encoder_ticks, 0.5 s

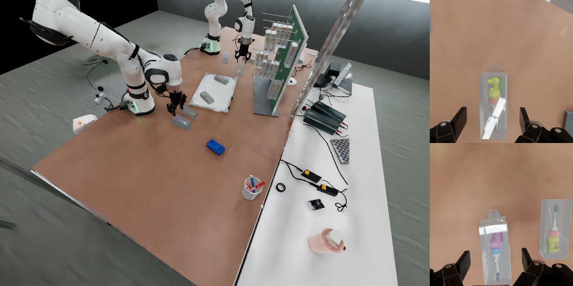R joints 56 -43 -70 -169 -61 131 -132, 298 -524 114, -2 0 -100, 10 100 0, 72. L joints -11 5 -16 -150 3 155 -142, 386 330 88, 0 0 -100, 92 39 0, 72. Camera 851 -1152 876, -24 55 -80, 88 47 6
2684,1555,1252,129,1357,3538,549,72,1917,2103,1870,346,2083,3811,428,72

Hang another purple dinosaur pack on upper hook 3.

2682,1544,1249,140,1350,3530,539,72,1917,2103,1870,346,2083,3811,428,72
